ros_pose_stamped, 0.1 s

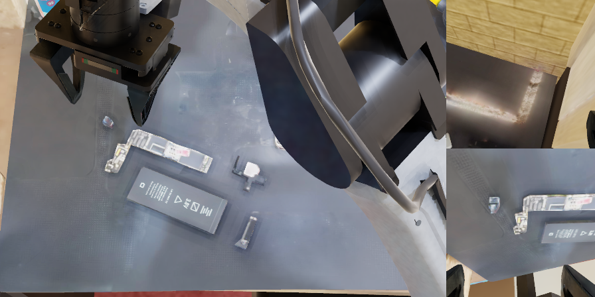R 331 4 81, -32 19 -93, -64 -76 6, 66. L 273 279 292, 81 1 -59, 3 -100 2, 98. Camera 32 -5 700, 33 -12 -94, -32 -95 1
right_pose: {position: {x: 0.3309, y: 0.0036, z: 0.0805}, orientation: {x: -0.920, y: 0.343, z: 0.186, w: 0.036}}
right_gripper: {position: 0.0663}
left_pose: {position: {x: 0.2734, y: 0.2794, z: 0.2922}, orientation: {x: 0.890, y: 0.018, z: 0.455, w: 0.004}}
left_gripper: {position: 0.0982}

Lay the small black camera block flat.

right_pose: {position: {x: 0.3475, y: 0.0116, z: 0.0430}, orientation: {x: -0.912, y: 0.343, z: 0.214, w: 0.073}}
right_gripper: {position: 0.0535}
left_pose: {position: {x: 0.2735, y: 0.2794, z: 0.2922}, orientation: {x: 0.890, y: 0.017, z: 0.456, w: 0.004}}
